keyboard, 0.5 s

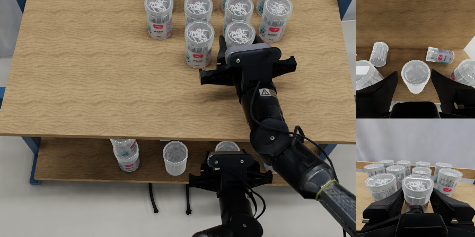R 108 647 485, -15 17 97, 99 0 15, 50. L 101 871 354, -4 51 86, 100 -1 4, 66. Camera 989, 0 89 46, 100 0 0

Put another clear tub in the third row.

R> x42 L> d1 f1 x40
